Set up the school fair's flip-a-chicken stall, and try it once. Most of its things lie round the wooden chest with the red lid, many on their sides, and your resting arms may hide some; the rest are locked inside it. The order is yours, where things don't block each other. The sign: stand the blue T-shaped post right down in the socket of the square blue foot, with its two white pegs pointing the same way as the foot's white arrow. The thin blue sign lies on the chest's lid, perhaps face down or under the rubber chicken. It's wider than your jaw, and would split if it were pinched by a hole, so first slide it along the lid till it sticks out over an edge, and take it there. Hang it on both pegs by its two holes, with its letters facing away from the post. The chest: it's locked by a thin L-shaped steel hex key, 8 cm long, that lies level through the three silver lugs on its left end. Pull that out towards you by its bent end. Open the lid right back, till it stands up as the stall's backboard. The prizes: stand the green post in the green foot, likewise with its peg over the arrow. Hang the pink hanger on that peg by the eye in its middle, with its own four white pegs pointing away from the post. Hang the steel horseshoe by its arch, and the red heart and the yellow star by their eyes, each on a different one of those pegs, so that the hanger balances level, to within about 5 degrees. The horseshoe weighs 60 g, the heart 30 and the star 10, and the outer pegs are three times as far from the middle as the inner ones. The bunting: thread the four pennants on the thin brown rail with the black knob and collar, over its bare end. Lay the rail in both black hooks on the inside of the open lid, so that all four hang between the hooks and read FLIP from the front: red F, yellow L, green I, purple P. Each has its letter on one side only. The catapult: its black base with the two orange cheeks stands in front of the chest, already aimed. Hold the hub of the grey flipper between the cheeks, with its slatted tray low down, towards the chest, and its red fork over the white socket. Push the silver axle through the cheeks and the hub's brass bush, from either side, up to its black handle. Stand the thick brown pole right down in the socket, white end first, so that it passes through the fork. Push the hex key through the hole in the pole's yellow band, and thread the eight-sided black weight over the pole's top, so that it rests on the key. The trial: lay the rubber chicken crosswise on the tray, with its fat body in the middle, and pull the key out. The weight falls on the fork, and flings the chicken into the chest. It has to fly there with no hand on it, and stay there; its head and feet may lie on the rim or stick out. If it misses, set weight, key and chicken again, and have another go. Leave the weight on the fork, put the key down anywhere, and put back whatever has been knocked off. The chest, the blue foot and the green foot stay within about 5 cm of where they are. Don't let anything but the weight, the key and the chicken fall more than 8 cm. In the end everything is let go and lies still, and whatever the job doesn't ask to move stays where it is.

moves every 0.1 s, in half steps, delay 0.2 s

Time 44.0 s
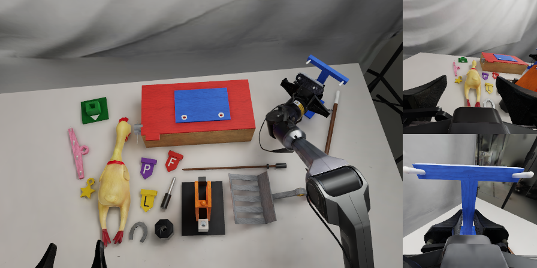C565 R590698384566525571573500432022 L433679269498519598599489504100

R498508502
R498512502
R498516500502500500490
R498522500
R498528500
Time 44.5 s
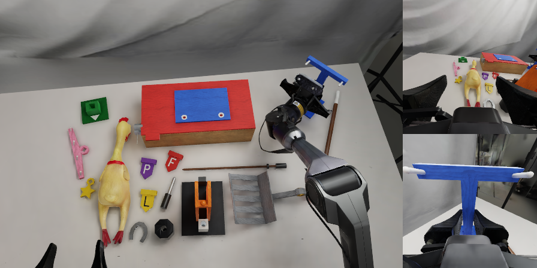C565 R590698385566524571573500432022 L433679269498519598599489504100

R498532498
R500534498
R500528498
R498518498
R498512500
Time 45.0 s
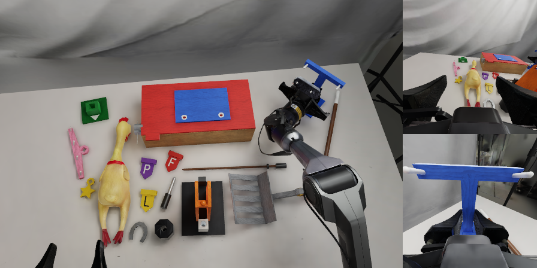C565 R590703385566524571573500432022 L433679269498519598599489504100

R498506500
R498504498
R498504498
R498504498
R498504498
R498504498
R498504498
R500504498
R498504498
hold
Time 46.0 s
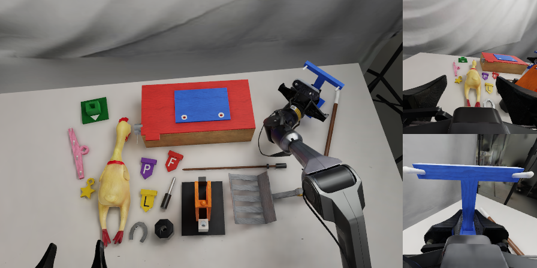C565 R590704385566524571573501432022 L433679269498519598599489504100

hold
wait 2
R500504500498500498517 L505476506496504502460
R500502500498500498517 L511452513492508503460
R491500491500500500513 L516428525490510505460
R483488486 L519418536490512505460
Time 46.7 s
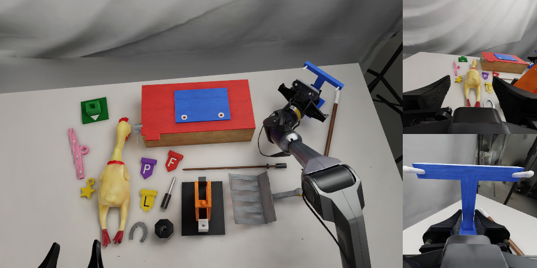C565 R590705384566524571573500432036 L433677270499522598599489504067

R478482480 L518420542489512507460
R483478484 L514446529494508505464
R483470483 L515454535494508505479
R482468478 L518454548490510505500
R482468472 L521442560489512507500
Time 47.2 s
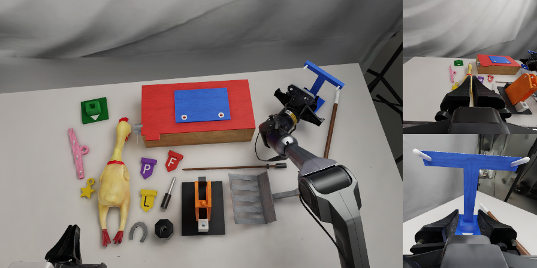C565 R586707382565525572574498433037 L436663277504528596600492498000

R488472479 L516452546494510505500
R489474483 L520462550492510505500
R489474485 L523466560490512503500
R489474485 L526462572490512505500
R495474488 L519468554494510503500
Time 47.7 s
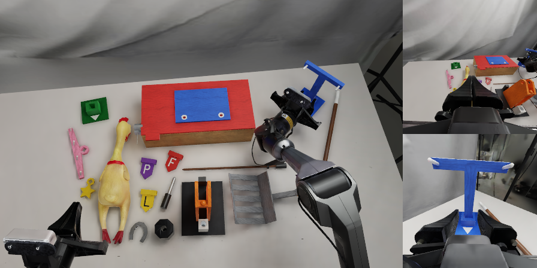C565 R583705378566525571574499432037 L440654288509535593600496492000

R499476492 L521476556494508501500
R501476494 L526480567492510503500
R500476496 L529480579490512503500
R502478496 L523484560494510503500
R502478496 L527490559494510503500
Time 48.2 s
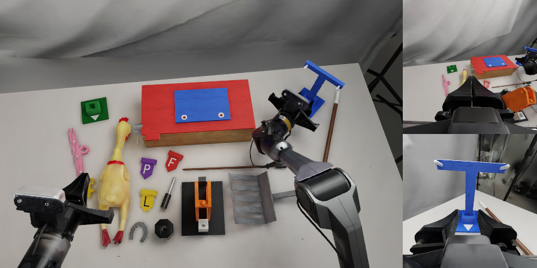C565 R582705377566524571574499433037 L444649302514541590599498486000

R502478496 L530496567492510501500
R502478496 L535494579492512501500
R502478498 L527496559496510502500
R502478498 L529502559496510504500
R502482498 L533508565494510503500
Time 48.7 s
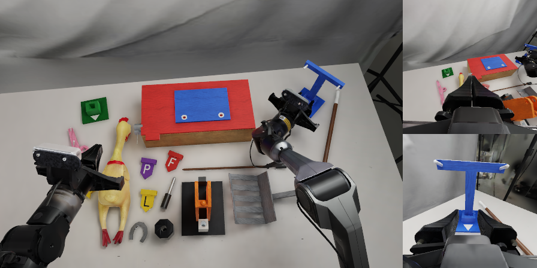C565 R582704377566524571574499432037 L448649316519547586598499480000

R502484498 L537510578494510503500
R500484498 L529508557494508501500
R500486498 L531514555494508501500
R502486498 L535518561494510501500
R502486498 L540524572494512501500
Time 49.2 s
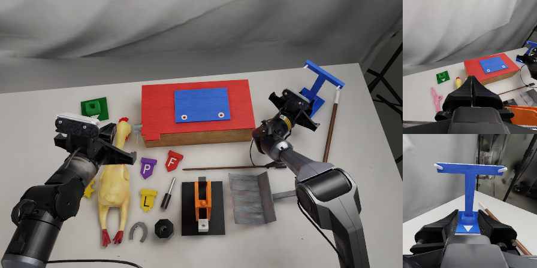C565 R582704377566524571574499432037 L453652329522551583597500475000

R502486498 L532518553496510502500
R500486498 L534522551496510502500
R500486498 L537528555496510502500
R500490498 L543536564494510501500
R502492498 L534528549496508502500
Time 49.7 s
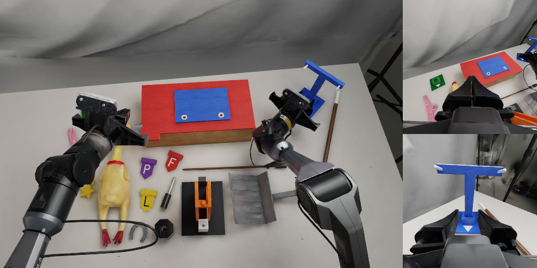C565 R582703377566524571573500432037 L459658342526555579595501469000

R502494500 L534530545496508502500
R500492500 L536534549496510502500
R500492500 L541542558496510502500
R500492500 L535534541496508500500
R500492500 L535538539496508500500
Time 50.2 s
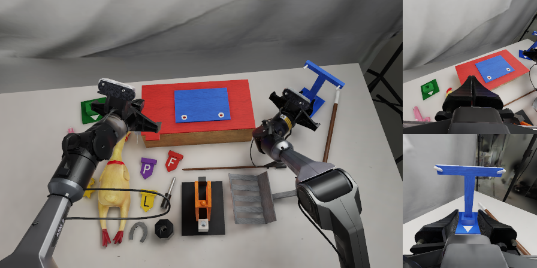C565 R582703377566524571573500432037 L465668353528559576593501464000

R500492500 L539542541496510500500
R500492500 L542550548496512502500
R500494500 L535538535496510502500
R500494500 L532536529496508500500
L530532525498506500500
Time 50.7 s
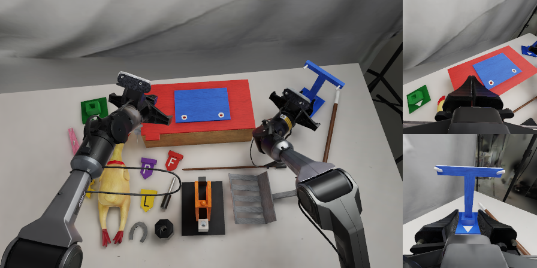C565 R582702377566524571573500432037 L471679362531562572591501459000

L530530525498506500500
L526526522498506500500
L523518518500506500500
L519510512
L517508510
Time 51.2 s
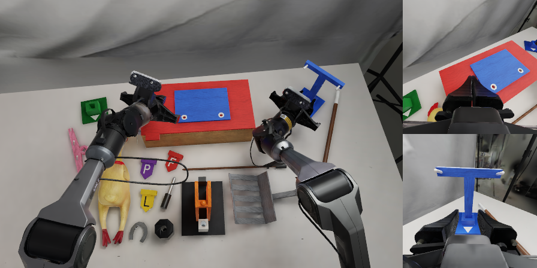C565 R582702377566524571573500432037 L475686367533564569590501457000

L517506510
L517506510500504498500
L517504510
L517504510
L515502507
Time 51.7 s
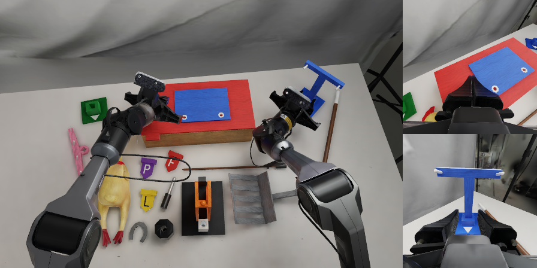C565 R582702377566524571573500432037 L476690368534565568589500455000

L514498505
L510494503
L510492503
L510490503
L508490503
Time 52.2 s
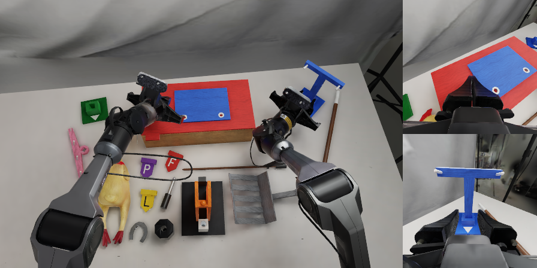C565 R582702377566524571573500432037 L477691369534565568589500455000

L508490503
L508490503
L508490503
L508490503
L508492503
L508494501
L508494501
L506494501
L506494503
L506494503
L506494503
L506496501
L506496501
L504496500
L504496500
L504496500
L504496500
L504496500
L504496500
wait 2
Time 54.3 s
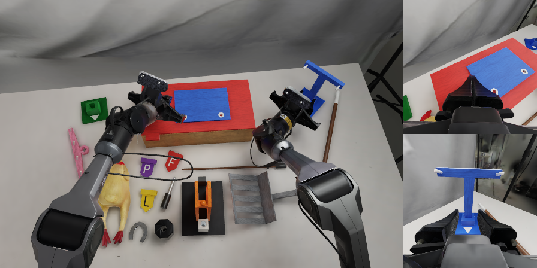C565 R582702377566524571573500432037 L478690369535564568589500455000

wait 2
L500516500500502500500
L500530500
L500532500
L496538500
L494536497
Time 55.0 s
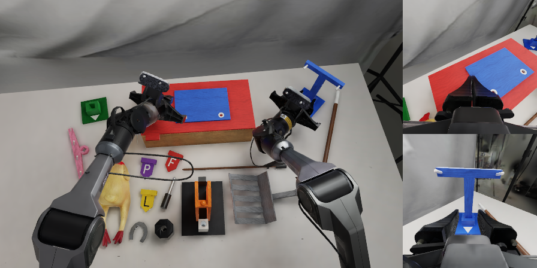C565 R582702377566524571573500432037 L479692369536563568588500453000

L496532498
L494530497
L494522497
L496522498
L496524498
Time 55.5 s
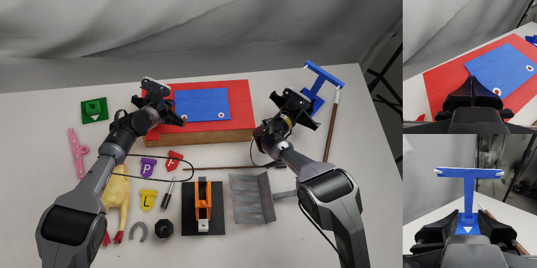C565 R582702377566524571573500432037 L479697369536563568588500453000

L496528498
L496524498
L496518496
L494512495
L494510495
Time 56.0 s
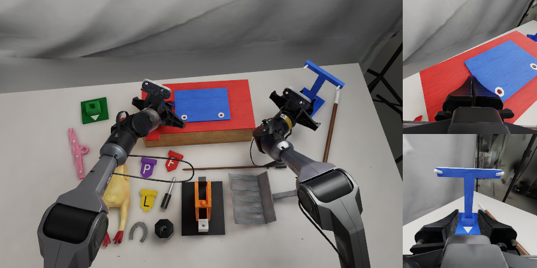C565 R582702377566524571573500432037 L479699369536563568588500453000

L496510496
L496510498
L494508497
L496508498
L496508498
L496508498
L496508498
L496508496
L496508498
L496508498
L508508497
L522508498
L532508499
L538506501
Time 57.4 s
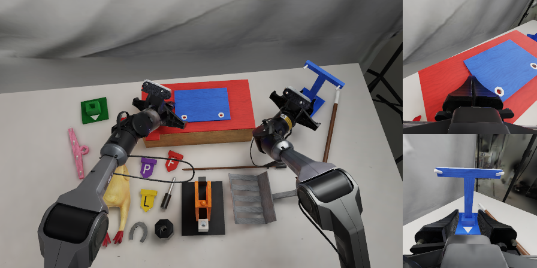C565 R582702377566524571573500432037 L481699369536563568589499454000

L540506501
L538506501
L538508499
L538508499
L538508499
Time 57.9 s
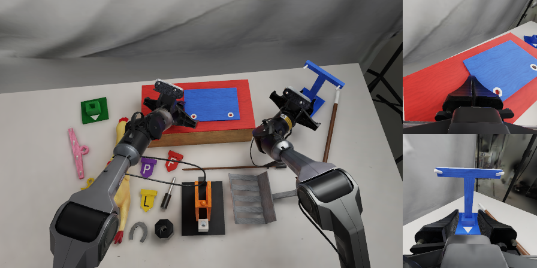C565 R582702377566524571573500432037 L489699370536563568589500454000

L538508499
L538508499
L538508499
L538508497
L538508497
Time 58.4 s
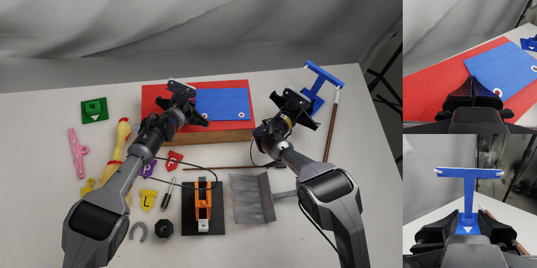C565 R582702377566524571573500432037 L497699371536563569589500454000

L538508497496502502500
L538510497
L536510497
L534510497
L522510498
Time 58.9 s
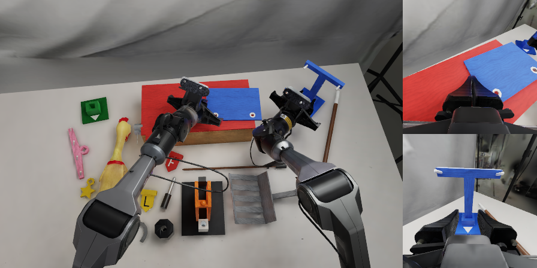C565 R582702377566524571573500432037 L505699371537563568588499453000

L510510497
L500510498
L496508498
L490488499
L482470498500498502500
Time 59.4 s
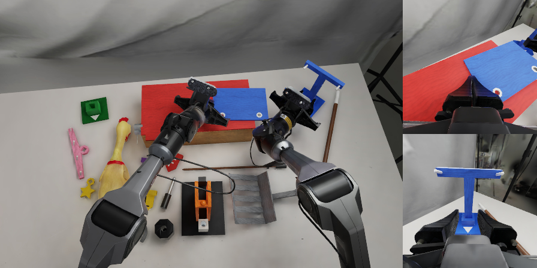C565 R582702377566524571573500432037 L508699371537564568588499453000

L476454498
L474438500
L474442502
L474450504
L480468502
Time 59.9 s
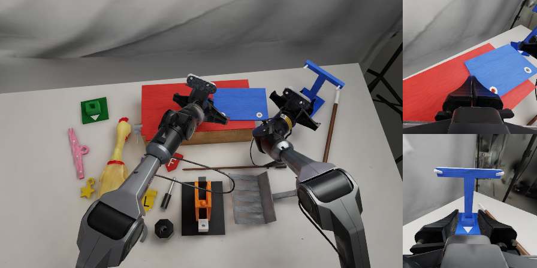C565 R582702377566524571573500432037 L507693370537564567588499453000

L486482503
L488488503
L490490503
L490492503
L490490503
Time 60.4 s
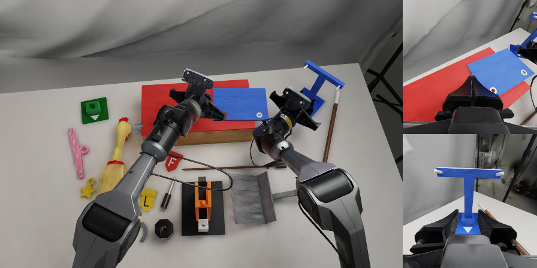C565 R582702377566524571573500432037 L506690370537565567588499453000

L490490503
L490492503
L490492503
L490490503
L490490503
L490490503
L490492503
R503476508504496496500 L487492489500508500500
R506450519509494491500 L484492477498518498500
R508426525513490487487 L483490468498524496500
R512414529517488483487 L485490467499524492500
R513408531518488481493 L487490467501524492500
R510438523513492487500 L492494477501516494500
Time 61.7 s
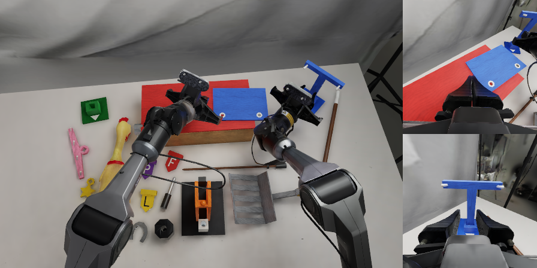C565 R582693380564516575576501435025 L504688366545564562582497443000

R506438521511492487500 L492488477503514492500
R506428521513490485500 L490484475505514490500
R506414523516488481500 L488478473507516489500
R506430521513490485500 L490482481505512490500
R502430518514490483500 L487478483509510491500
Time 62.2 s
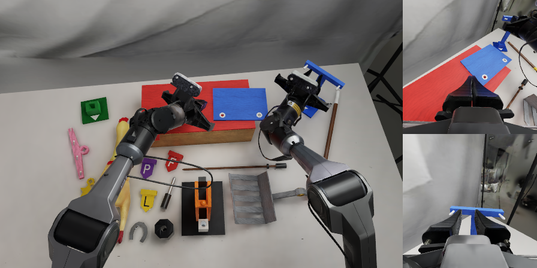C565 R583679384559503581581500441025 L502685361557559558575494434000

R500424518514488481500 L483474483511510489500
R500412518516486477500 L482468480515512487500
R501430516512488483500 L485474487513508489500
R497430514512488481500 L481470488515504489500
R493428513512486477500 L475464488517502489500
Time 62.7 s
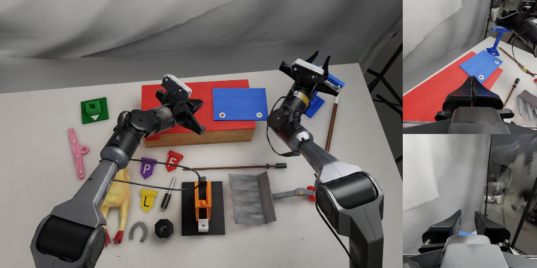C565 R583663387552487584584496447025 L499679359564549559570495428000

R493426515512484475500 L473462490519502490500
R489418513513482471500 L470466495519500490500
R485414513513480467500 L474472496517498491500
R487432509510484473500 L482482494510498495500
R481434508509482471500 L493490493
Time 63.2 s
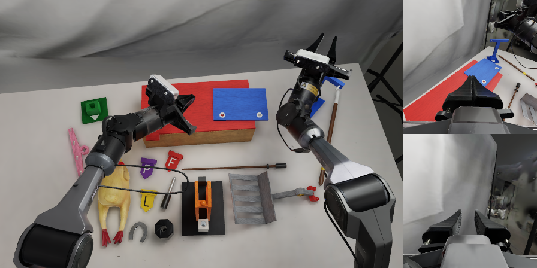C565 R581648389540471587588485454025 L494672359566536565570500429000

R477434508509482465500 L497496494
R471438506508480459500 L499500494
R469442505506480454500 L499504494
R468458503502480454500 L499504494
R466474503500482452500 L499504494
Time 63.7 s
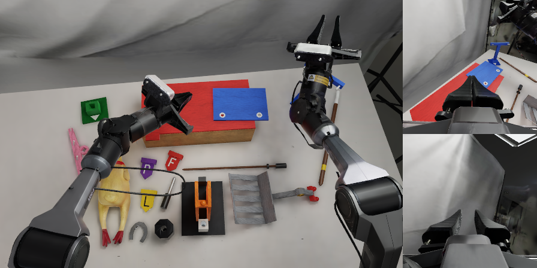C565 R576633390520456588587466463025 L493670358566534567570502429000

R465492505496482451500 L499502494
R467508505494484451500 L499502494
R469526505490484453500 L498502496
R473538506490486453500
R475552506488486453500
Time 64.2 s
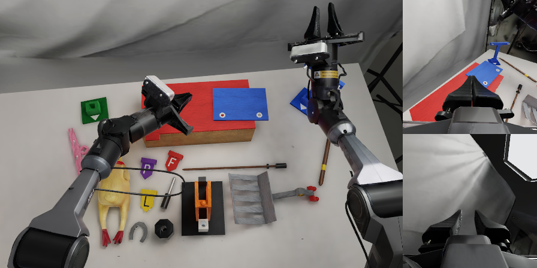C565 R569628390492452587574439473025 L493670358566534567570502429000

R477562506486488453500
R480576504484488452500
R482586504484488452500
R486598501484486452500
R490608499482486452500
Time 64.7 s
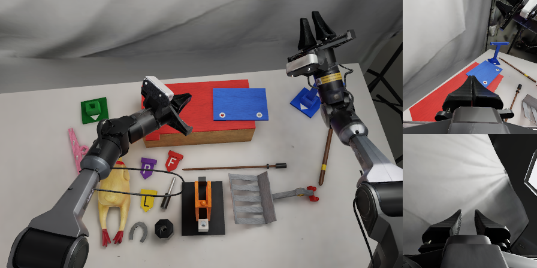C565 R563637389468462587552416483025 L493670358566534566570501429000

R492620495482486456500
R495624494482486458500
R499602494485490469500
R499598488486488473500
R499598484488486473500
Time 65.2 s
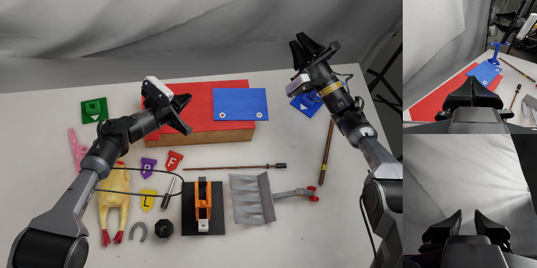C565 R560654387450482585525403495025 L493670358567534566570501429000

R500598482488486475500
R500604478486486475500
R500606472486484477500
R501608468486482477500
R504584478489488483500
